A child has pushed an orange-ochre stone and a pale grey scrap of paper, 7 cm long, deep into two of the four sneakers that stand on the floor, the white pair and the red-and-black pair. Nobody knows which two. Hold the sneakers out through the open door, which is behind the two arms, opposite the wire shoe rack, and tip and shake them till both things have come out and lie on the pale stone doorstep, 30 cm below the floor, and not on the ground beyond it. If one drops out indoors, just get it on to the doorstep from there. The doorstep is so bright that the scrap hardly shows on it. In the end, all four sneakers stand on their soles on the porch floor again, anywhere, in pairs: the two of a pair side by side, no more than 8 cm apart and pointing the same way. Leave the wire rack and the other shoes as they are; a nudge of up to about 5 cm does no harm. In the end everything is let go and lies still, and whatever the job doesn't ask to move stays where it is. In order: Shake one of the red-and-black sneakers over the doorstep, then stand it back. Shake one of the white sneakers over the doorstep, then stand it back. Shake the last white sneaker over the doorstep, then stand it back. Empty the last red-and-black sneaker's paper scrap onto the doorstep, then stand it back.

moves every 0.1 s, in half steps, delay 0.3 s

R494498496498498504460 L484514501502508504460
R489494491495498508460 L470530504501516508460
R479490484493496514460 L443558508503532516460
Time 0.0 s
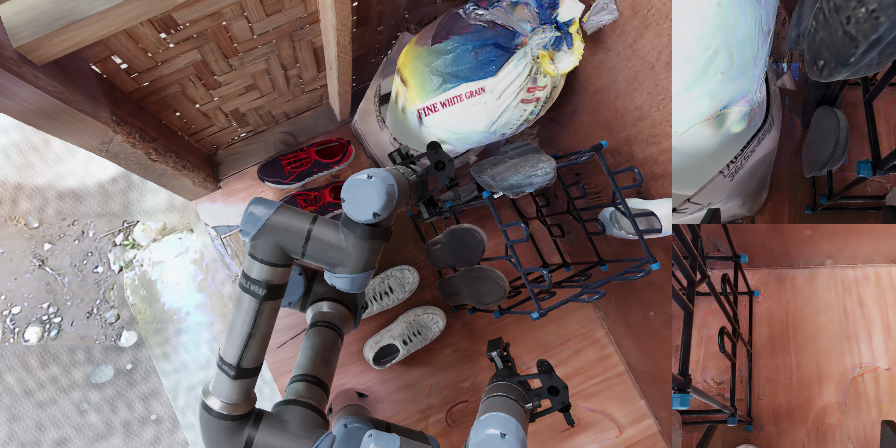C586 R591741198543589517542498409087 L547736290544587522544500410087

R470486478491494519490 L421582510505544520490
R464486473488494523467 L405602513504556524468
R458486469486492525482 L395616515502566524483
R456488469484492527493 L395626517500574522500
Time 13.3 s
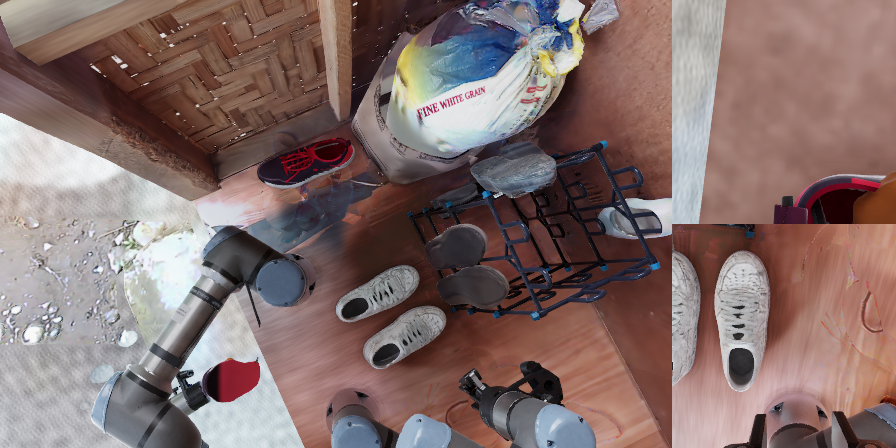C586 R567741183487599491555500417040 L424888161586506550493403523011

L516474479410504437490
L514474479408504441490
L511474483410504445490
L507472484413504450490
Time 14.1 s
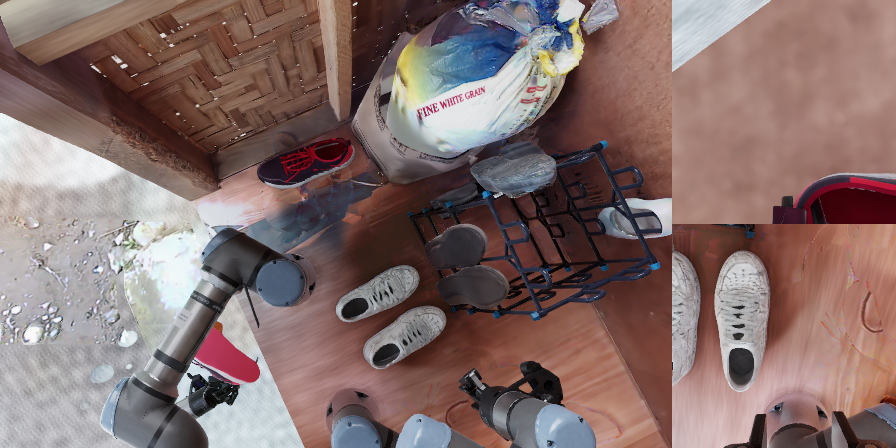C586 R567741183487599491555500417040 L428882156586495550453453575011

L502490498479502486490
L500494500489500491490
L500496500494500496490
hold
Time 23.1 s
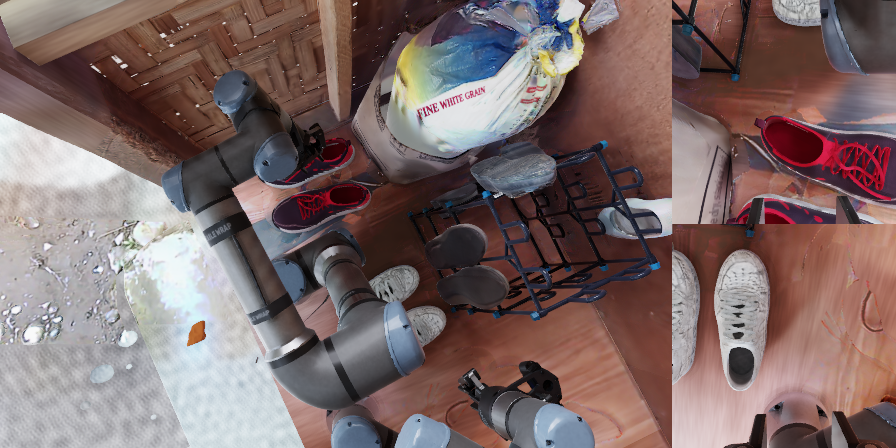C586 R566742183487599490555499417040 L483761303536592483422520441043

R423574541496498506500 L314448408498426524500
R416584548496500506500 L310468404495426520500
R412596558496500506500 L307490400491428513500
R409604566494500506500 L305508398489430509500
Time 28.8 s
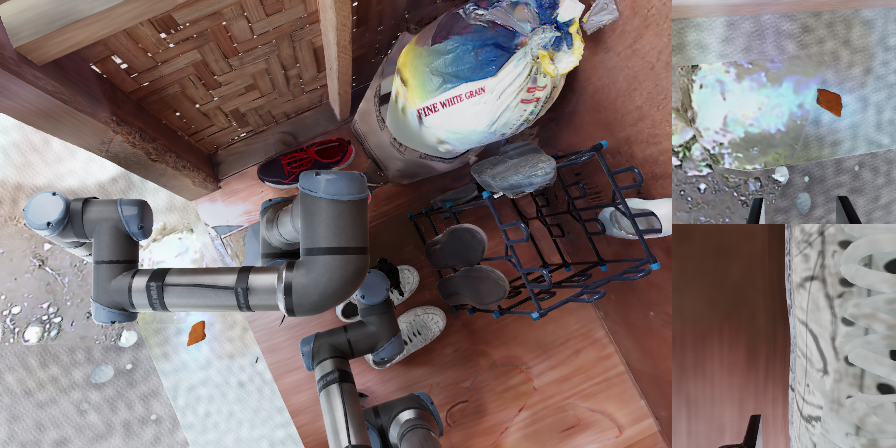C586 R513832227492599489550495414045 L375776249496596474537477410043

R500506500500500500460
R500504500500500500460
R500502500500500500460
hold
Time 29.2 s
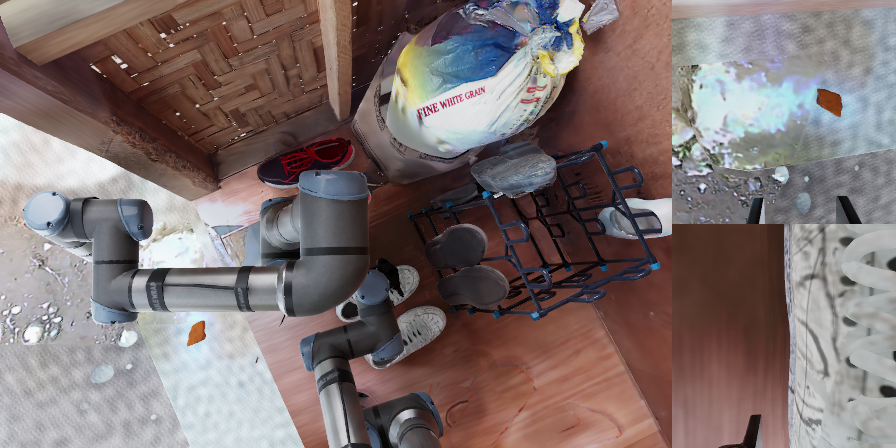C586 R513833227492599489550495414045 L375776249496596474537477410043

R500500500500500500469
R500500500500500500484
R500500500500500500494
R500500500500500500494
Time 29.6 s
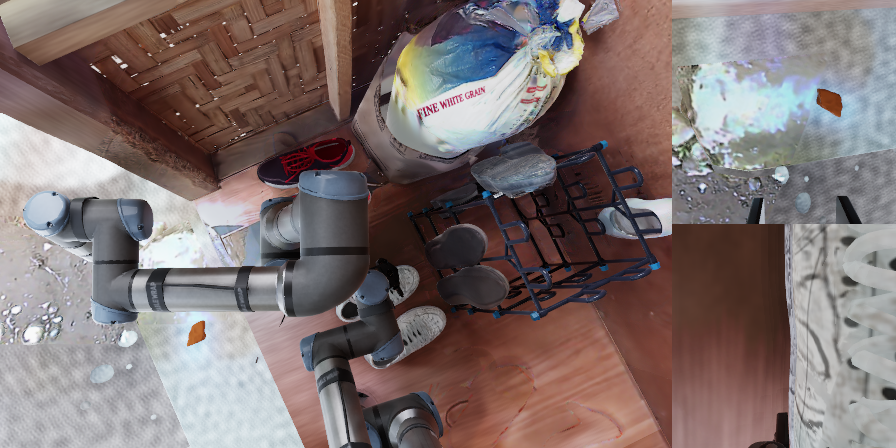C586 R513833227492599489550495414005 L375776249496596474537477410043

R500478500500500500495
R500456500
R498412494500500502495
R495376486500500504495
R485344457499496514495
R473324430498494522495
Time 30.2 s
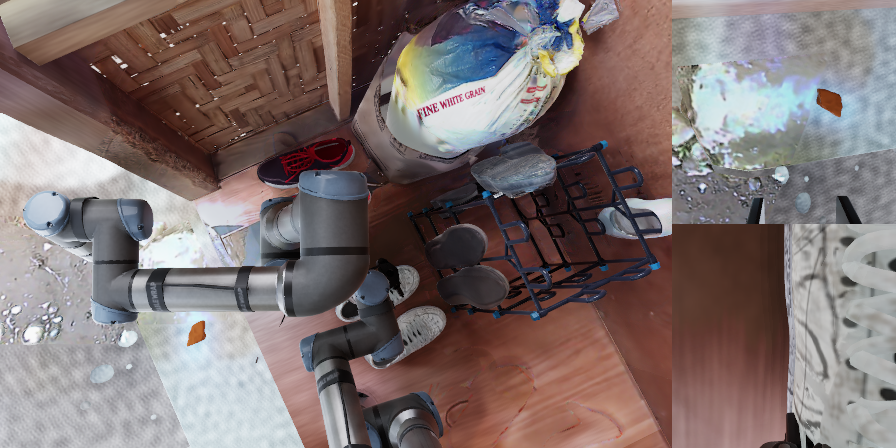C586 R513830227492599489550495414005 L375776249496596474537477410043

R447330394496486530495
R425342366493480536495
R394374350490470531495
R371402342486460525495
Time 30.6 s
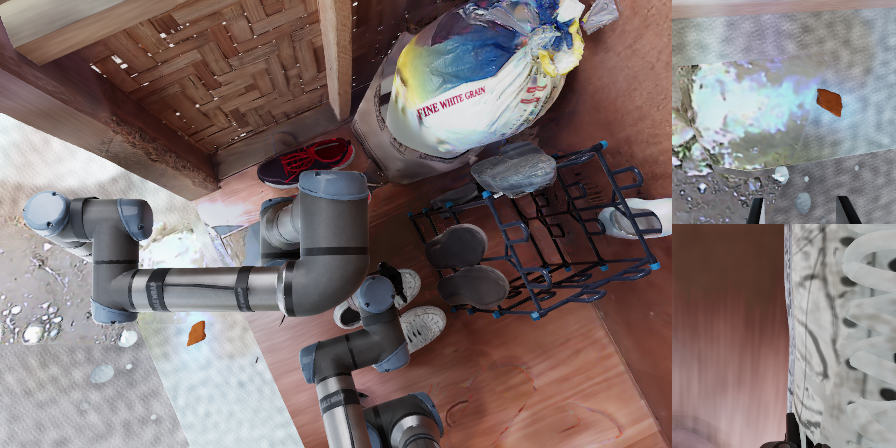C586 R511812222486598489552498414005 L375776249496596474537477410043

R360434354487456513495
R355460365486452501495
R362482382491454487495
R369494394493454479495
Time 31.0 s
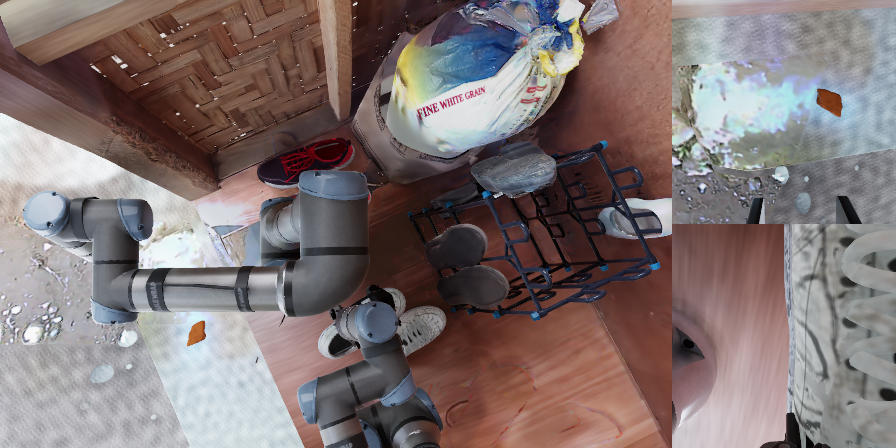C586 R497797205476595483563502422005 L375776249496596474537477410043

R380504405500458470495
R388510412506460466495
R394512418515462463495
R395514420521464461495
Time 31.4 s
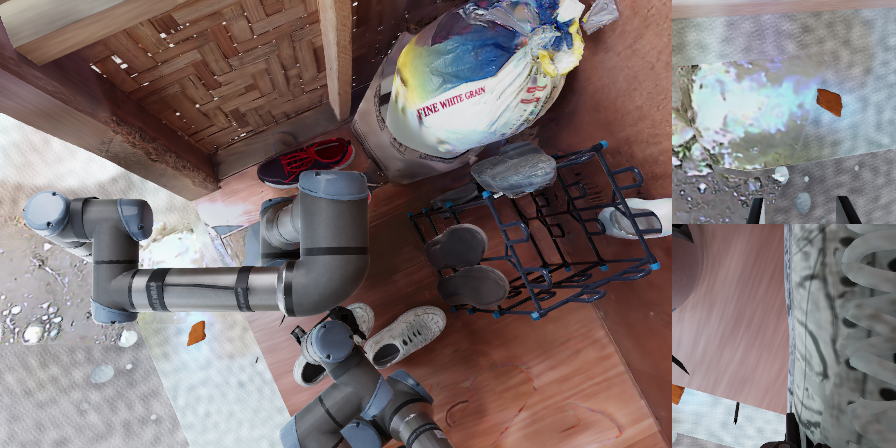C586 R480795191485596475576495436005 L375776249496596474537477410043

R397518420529464460495
R397520420535466460495
R390524416543466459495
R384528413551466458495
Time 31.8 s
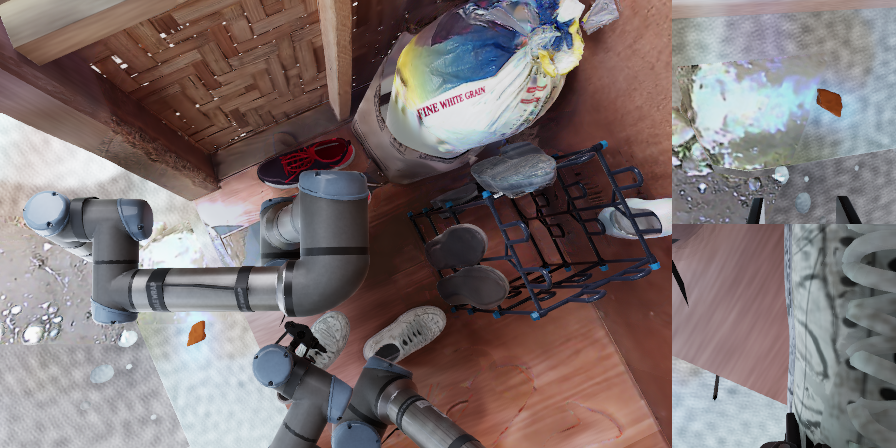C586 R467797182504598480584486448005 L375776249496596474537477410043

R372538413560470452495
R362548414568472451495
R365560430572480447495
R369568447572486447495
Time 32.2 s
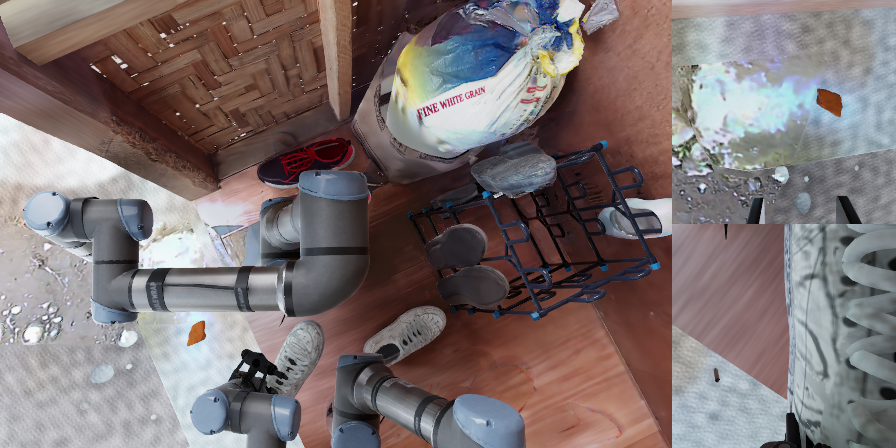C586 R454800172523597499588479457005 L375776249496596474537477410043

R380578469572494447495
R391584488572500447495
R403592507574504445495
R412598520576506445495
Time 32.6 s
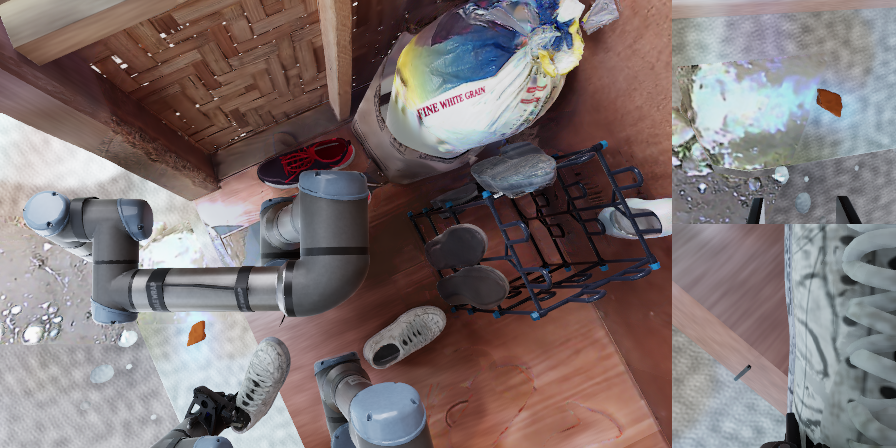C586 R437807164543586529585472456005 L375776249496596474537477410043

R421604532578508445495
R429608543578508445495
R436614554580508448495
R442618560580506448495
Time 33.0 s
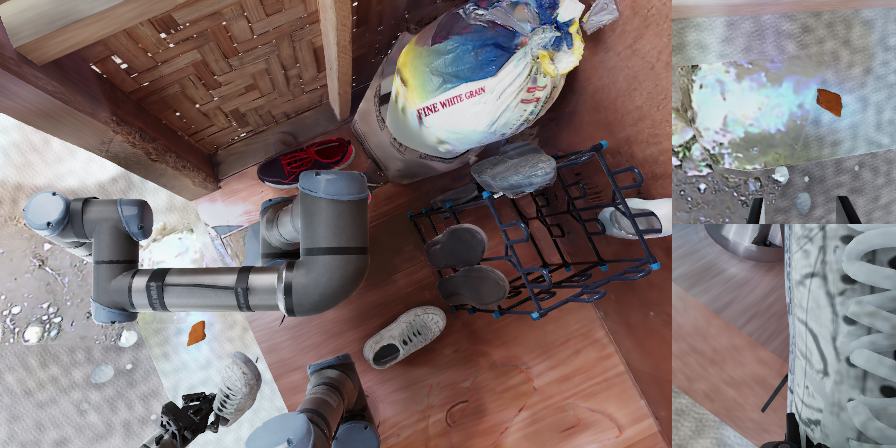C586 R425819165561562550578469445005 L375776249496596474537477410043

R449616563578504451495
R455612563573502455495
R466596556561498462495
R472580548550498470495
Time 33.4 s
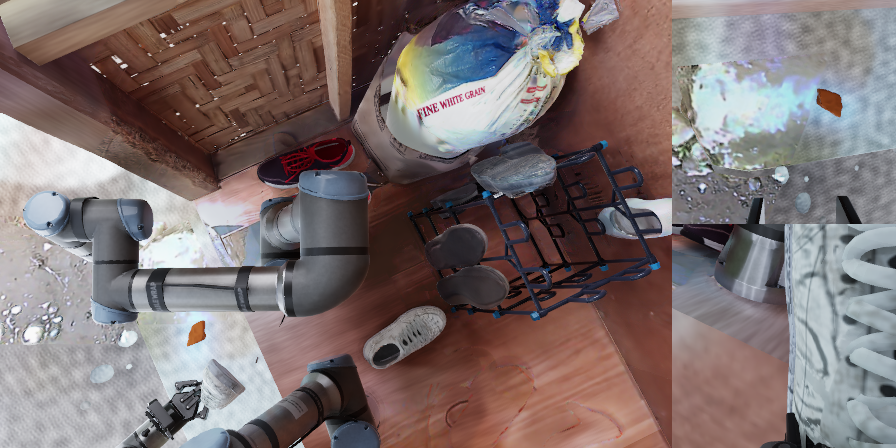C586 R417832171572528563569473433005 L375776249496596474537477410043

R484554533534498478495
R490532521521498485495
R495516512513498493495
R498504506506500494495
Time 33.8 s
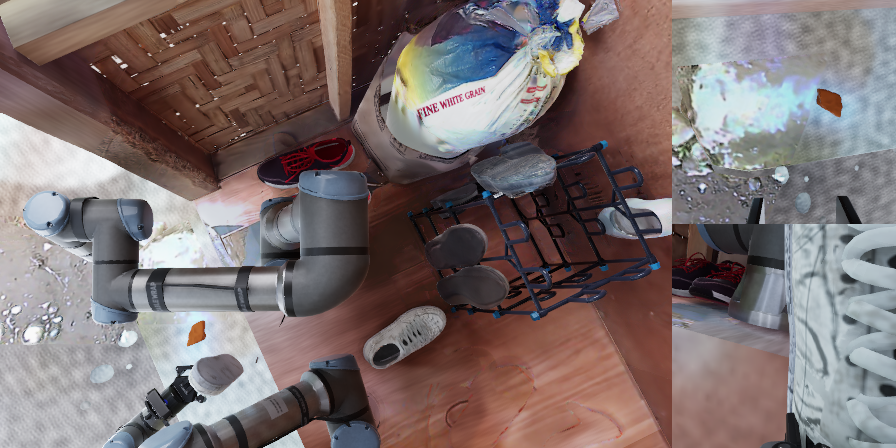C586 R413844177574501567566481427005 L375776249496596474537477410043

hold
hold
hold
hold
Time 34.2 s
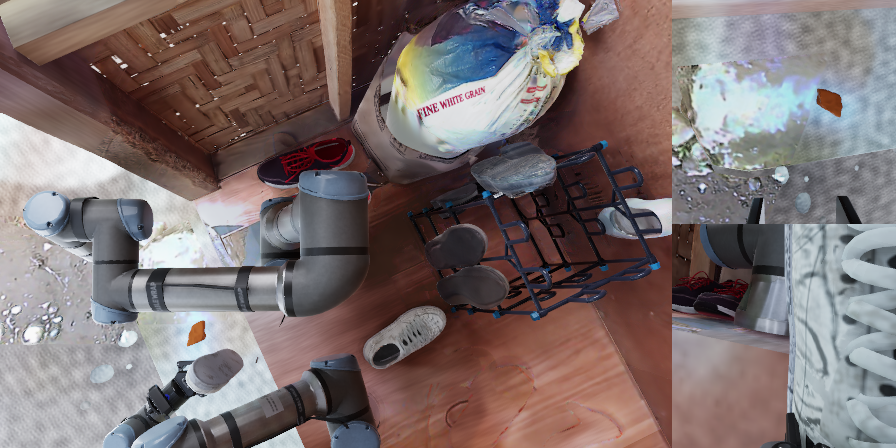C586 R413846179574495567566483427005 L375776249496596474537477410043

hold
hold
hold
hold
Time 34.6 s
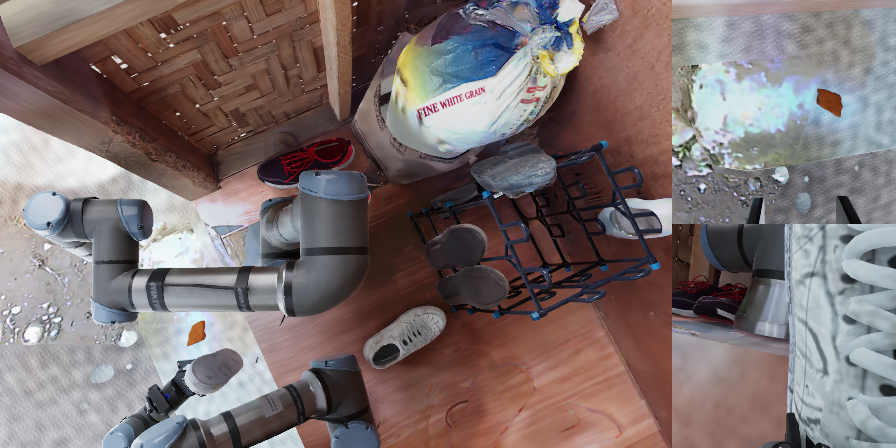C586 R412846179574494567565482426005 L375776249496596474537477410043

R498432496514498497495
R497364492527498494495
R495416484548494495495
R492490475562492496495
R490456465580484500495
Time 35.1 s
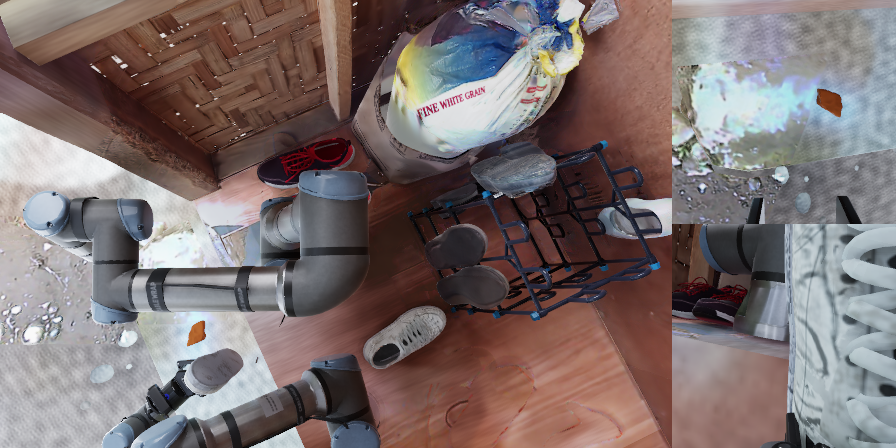C586 R413842179574491567565484426005 L375776249496596474537477410043

R489398457594478501495
R490440445608466506495
R489504435618456510495
R491472427621444517495
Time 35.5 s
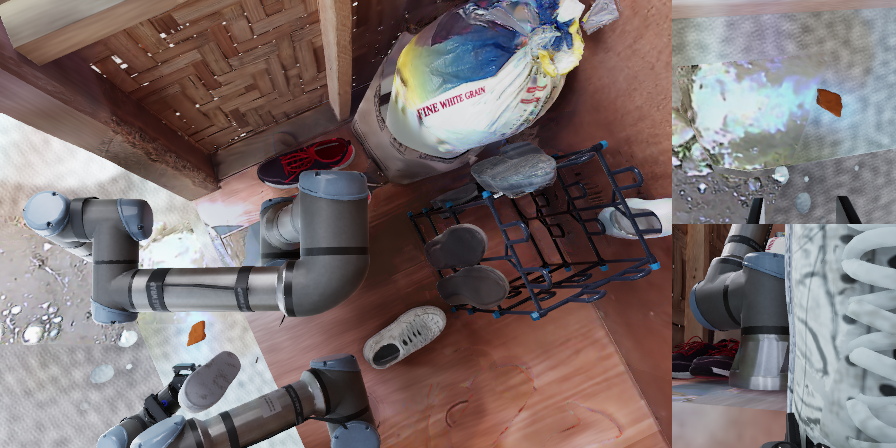C586 R412835176571472564568503426005 L375776249496596474537477410043

R495418423621432523495
R505470426610426528495
R511540431600422531495
R516506443582430532495
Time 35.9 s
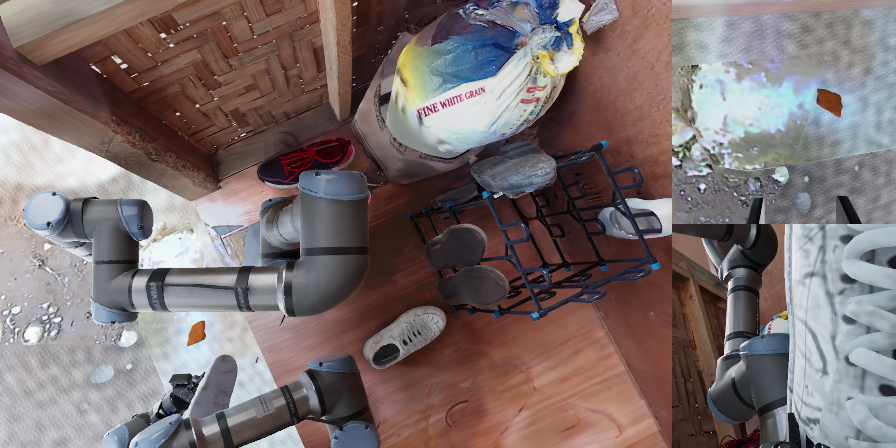C586 R411829168562446556578538450005 L375776249496596474537477410043

R519450455566436531495
R516490471544454523495
R511552483529470514495
R507510490515484509495
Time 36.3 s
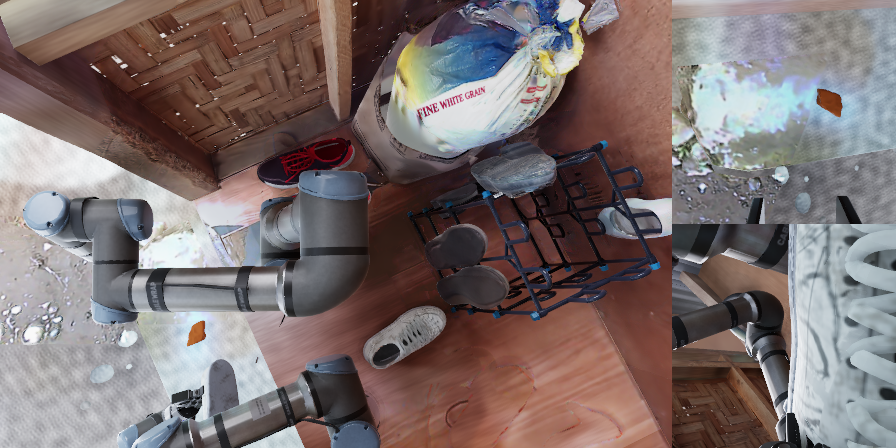C586 R412828160554432549580560495005 L375776249496596474537477410043

R504450494508492505495
R504494498
R502552498
R500568498
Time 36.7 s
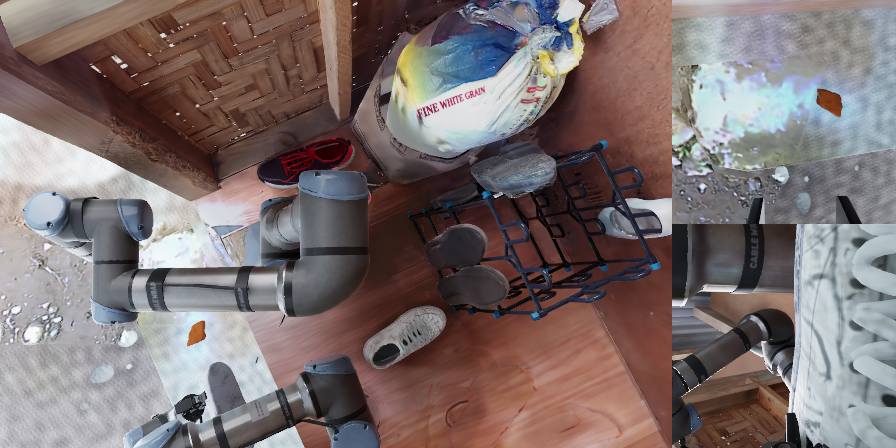C586 R413828158552429547576564512005 L375776249496596474537477410043

R500570498
R502550500
R502528500
R502514500
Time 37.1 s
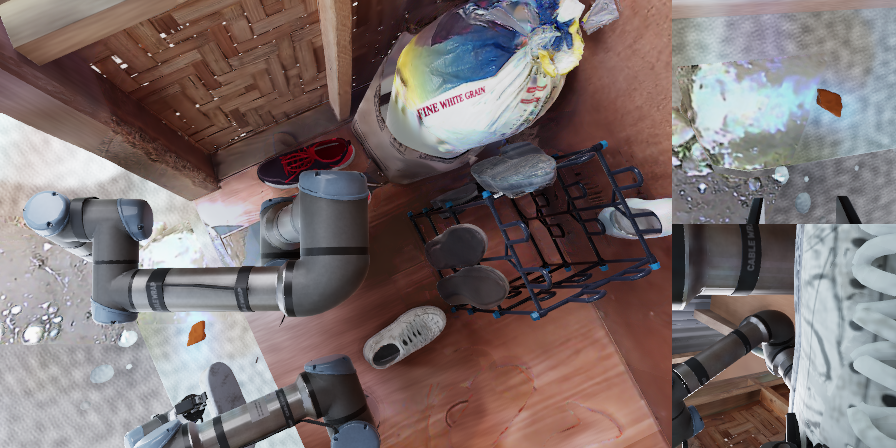C586 R413831158552429547576564513005 L375776249496596474537477410043

hold
R500496500
R500492500
R500490500
